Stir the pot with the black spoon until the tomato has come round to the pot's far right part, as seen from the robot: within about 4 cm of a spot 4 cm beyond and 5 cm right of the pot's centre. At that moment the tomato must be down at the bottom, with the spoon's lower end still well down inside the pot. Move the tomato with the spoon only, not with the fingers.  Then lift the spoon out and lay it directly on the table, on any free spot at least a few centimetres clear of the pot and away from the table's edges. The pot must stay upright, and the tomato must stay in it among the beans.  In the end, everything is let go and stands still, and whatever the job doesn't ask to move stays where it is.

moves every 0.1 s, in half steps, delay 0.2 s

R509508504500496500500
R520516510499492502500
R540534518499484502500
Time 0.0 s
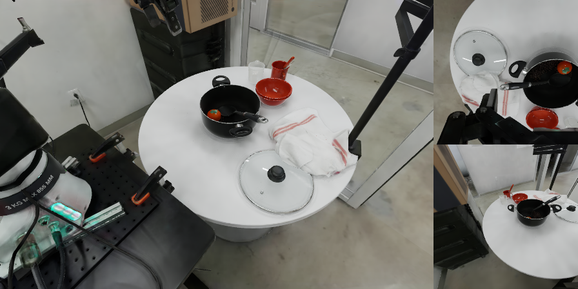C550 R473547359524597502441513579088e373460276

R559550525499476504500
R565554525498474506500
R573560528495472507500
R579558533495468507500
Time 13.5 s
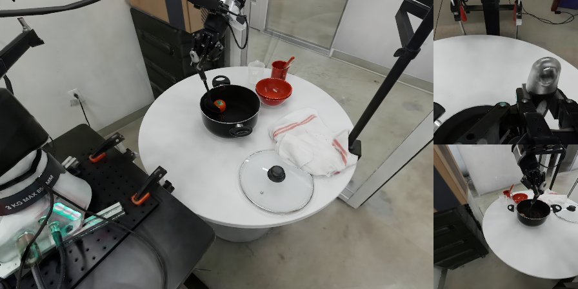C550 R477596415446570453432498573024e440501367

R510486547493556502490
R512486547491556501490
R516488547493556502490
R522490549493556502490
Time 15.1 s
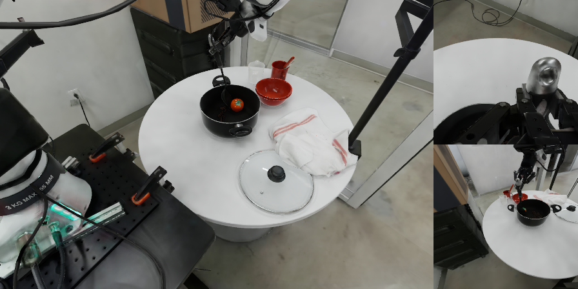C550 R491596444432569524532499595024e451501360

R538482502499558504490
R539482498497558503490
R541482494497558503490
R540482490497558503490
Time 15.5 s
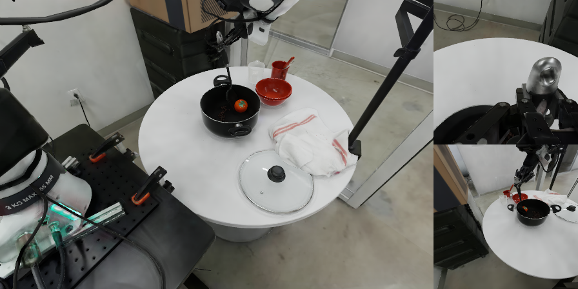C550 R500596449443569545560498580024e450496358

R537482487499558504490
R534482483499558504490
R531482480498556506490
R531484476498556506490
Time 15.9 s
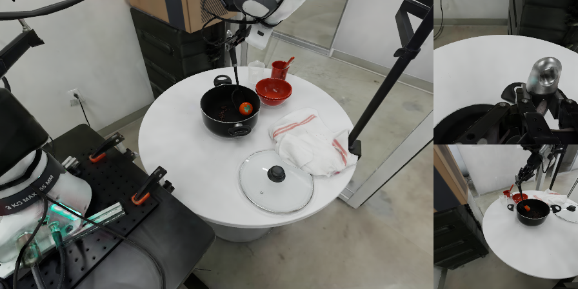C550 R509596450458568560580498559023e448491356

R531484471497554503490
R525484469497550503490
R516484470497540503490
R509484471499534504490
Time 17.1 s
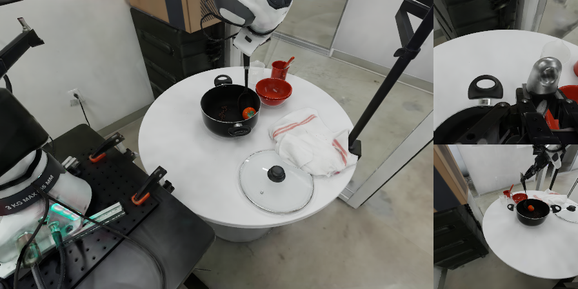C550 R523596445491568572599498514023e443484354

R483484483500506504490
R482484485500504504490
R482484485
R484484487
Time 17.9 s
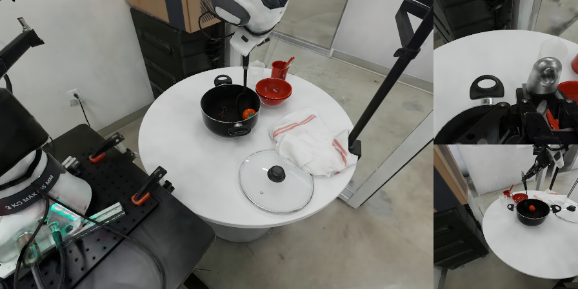C550 R521594443493568573600499510023e442481352

R503504499
R504506500
R504506501
R504504501
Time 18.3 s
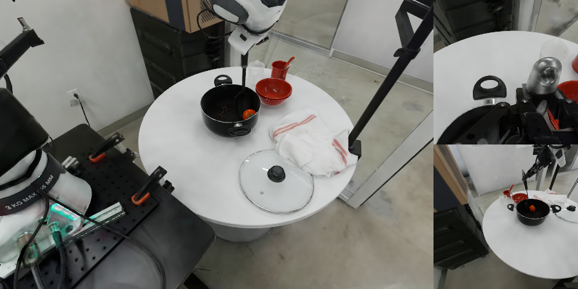C550 R521593443493568573600500509023e442480351

R504504501
R504504501
R504504501
R503504503
R503504503
R503504503
R503504503
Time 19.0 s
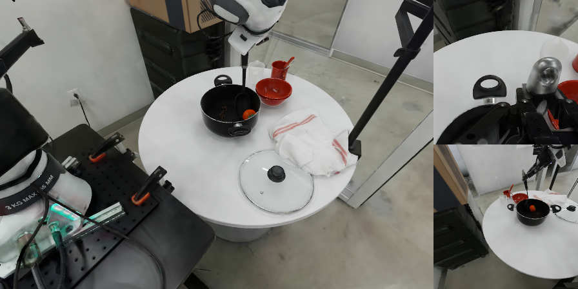C550 R521594442493568573600500510023e442480351

R503504503
R502498505
R502492507
R492480527490498498490
R480470546481494499490
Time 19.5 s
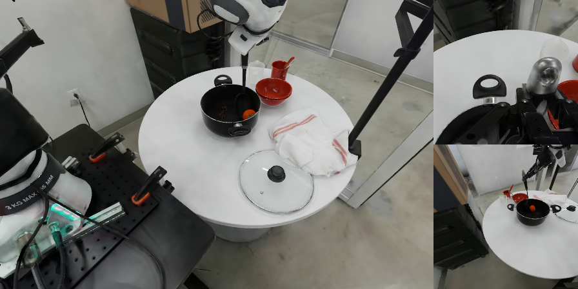C550 R521594443493568573600500510023e441480351

R461458560474494496490
R448454568468494494490
R458464548474496494490
R448462533472496494490
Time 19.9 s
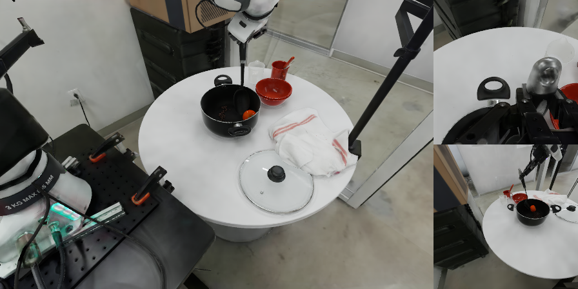C550 R517590450490576564599501514023e439480353

R441462518468496494490
R454468503474496496490
R438466495472496495490
R425468484467494496490
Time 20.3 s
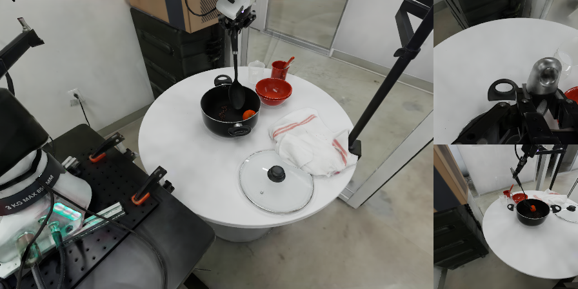C550 R510586456491585553599500517023e433479356

R431474478471494497490
R419480466468494498490
R413490449467492498490
R423494444470494499490
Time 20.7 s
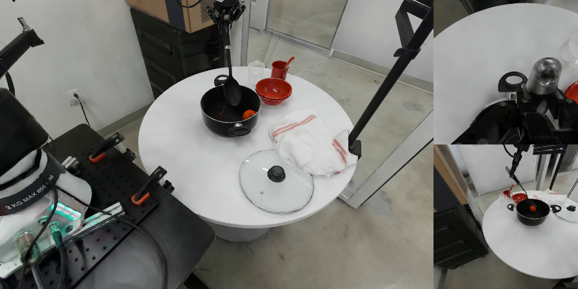C550 R502584457494592539598498520023e426477358

R418502436470494499490
R417510427468494498490
R420512424468494498490
R419520421468494498490
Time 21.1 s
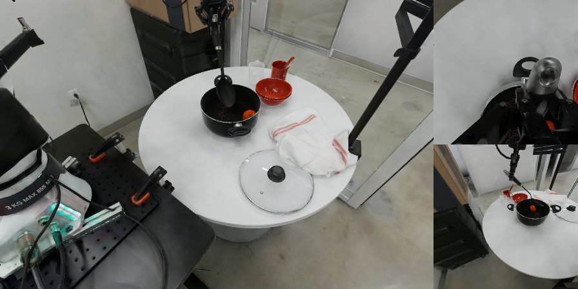C550 R491585452497598522597497524023e419475358

R422526420468494498490
R423532416468494498490
R426540415469494497490
R429544417469494497490
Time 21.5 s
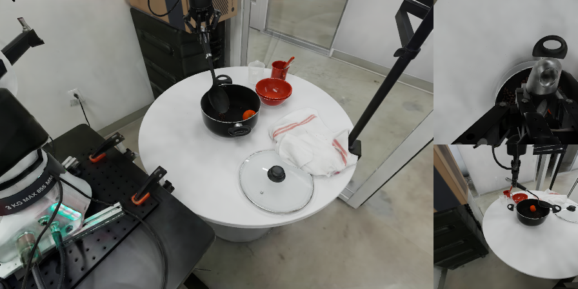C550 R482591444501600505596498528023e413474358

R431548417471494497490
R439554420472494495490
R446560425472494495490
R451566427471494493490
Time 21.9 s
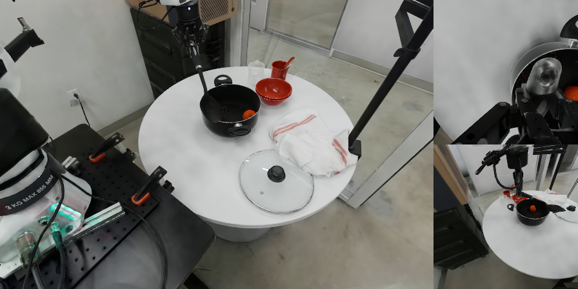C550 R473598437504600493595498531023e409474359

R455570433472494494490
R458572436472494494490
R459574441473496492490
R471550454481496495490
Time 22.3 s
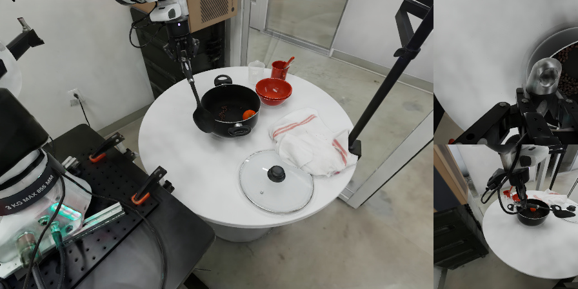C550 R466609428508598480594499535023e404477362

R471552459481496495490
R470556461481496495490
R467566457477496493490
R465578458475496492490
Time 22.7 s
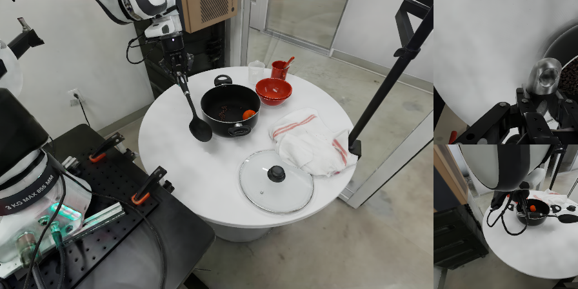C550 R461620422513594470593499537023e400483367

R468582462475494492490
R470584467476494491490
R475584471476494491490
R478584474476496491490
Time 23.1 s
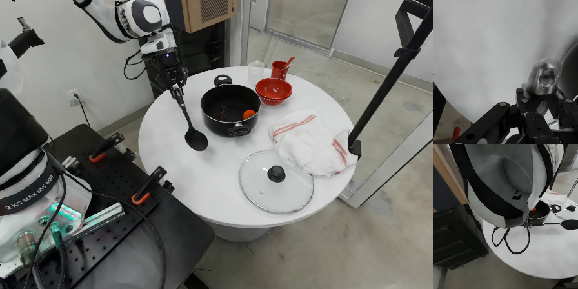C550 R455633417517590461592500540023e396491372

R479582477476496491490
R489554485481496493490
R492548488485498494490
R493540491488498497490
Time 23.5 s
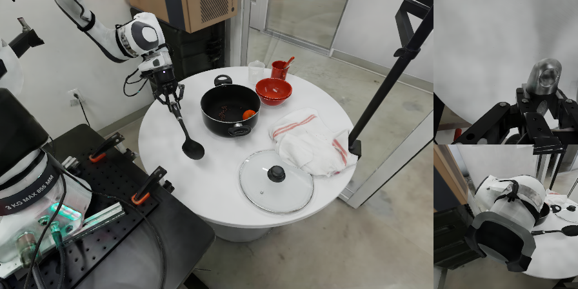C550 R451647413522585453591499542023e393502377

R493536491490500498490
R493534491492500499490
R495520492494500500490
R496516494
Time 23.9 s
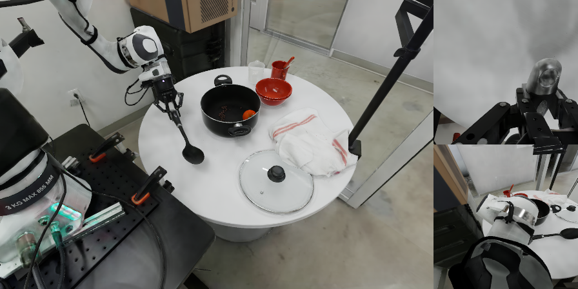C550 R450654412524584451590499543023e391509379

R497512497
R498512499
R498512499
R499514497
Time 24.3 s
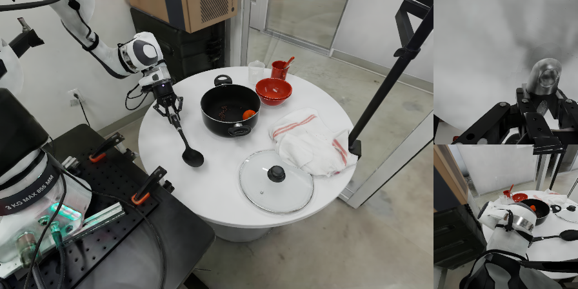C550 R449658411525583450590499544023e391513380

R499512497
R499512497
R498512499
R500508500
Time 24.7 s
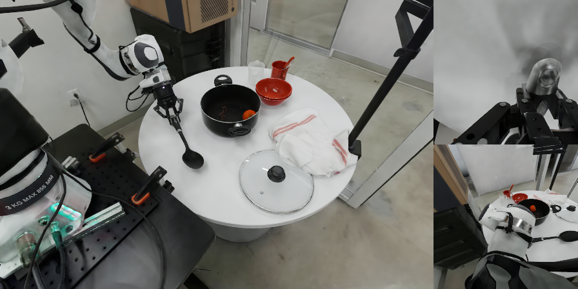C550 R449660411525582449590499543023e392514380

R500506500
hold
hold
hold
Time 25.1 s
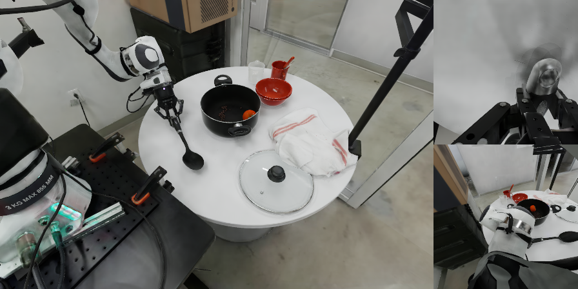C550 R449661411525582449590499543023e392515381

hold
R498500499497502501540
R498498499497502501540
R498494499497502501540
R496490499499502502540
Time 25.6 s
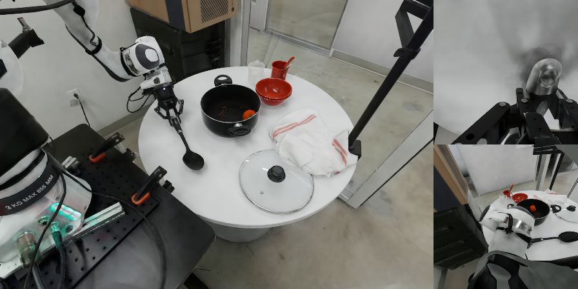C550 R449661411525582449590499543028e392515381

R498470499499500502540
R499450497499500502538
R499410497499500502530
R495374496499500502521
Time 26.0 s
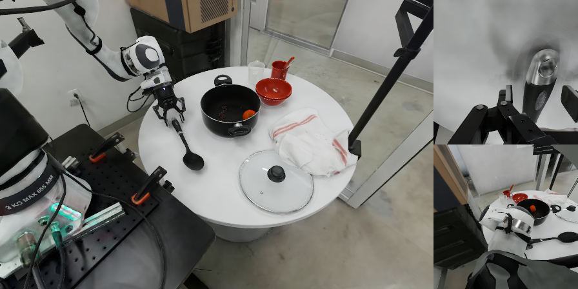C550 R450661412525582449590499543067e392514380

R491352490499500504513
R488342482
R489380474
R490420470
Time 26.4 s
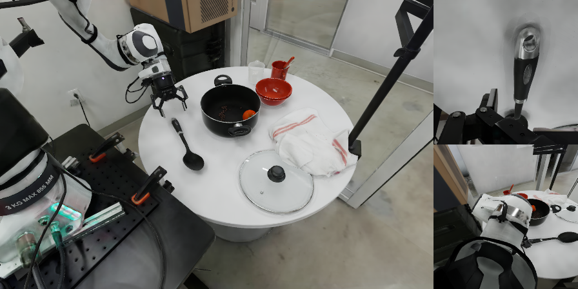C550 R451649415526582449591498542088e390508379

R493454467
R498472467
R498478471
R499478476
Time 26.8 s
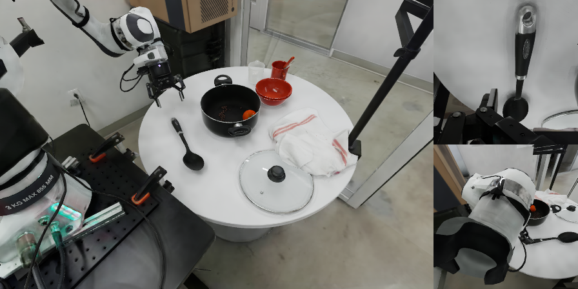C550 R449639414524583449591499541088e390499375

R497478481
R496482488
R498488495
R501494498
